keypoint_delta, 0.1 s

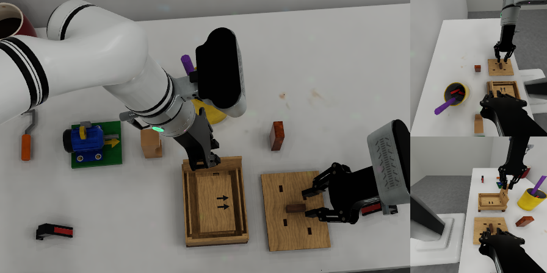R 165 748 209, -64 77 -4, -6 0 100, 26. L 10 687 268, 34 94 2, 7 -1 -100, 17. Camera 795, 0 92 39, 100 0 0

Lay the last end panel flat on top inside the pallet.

R500500500500500497500500506 L500506500501500495500500504
